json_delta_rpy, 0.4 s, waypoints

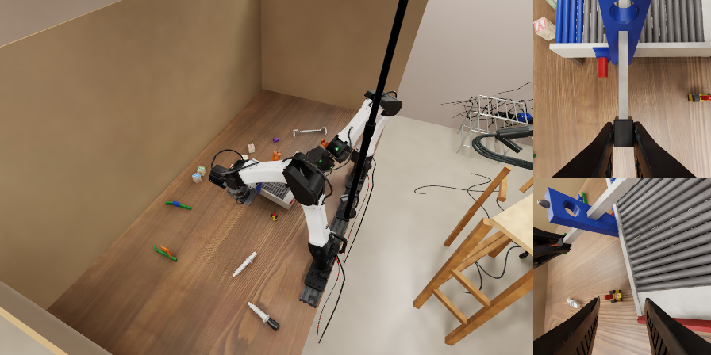R 232 19 114, 66 44 -61, -15 -72 -68, 42. L 362 154 119, 12 -50 -86, -98 6 -17, 16. Camera -65 832 1046, 31 -62 -72, -90 -44 0

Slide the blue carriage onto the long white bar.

{"right": {"position": {"x": -34.1, "y": -13.2, "z": 13.4}, "rotation": {"roll": -14.4, "pitch": 3.3, "yaw": 12.4}, "grip": 0.56}, "left": {"position": {"x": 1.4, "y": 0.6, "z": 0.2}, "rotation": {"roll": 0.3, "pitch": -0.2, "yaw": 0.0}, "grip": 0.00}}
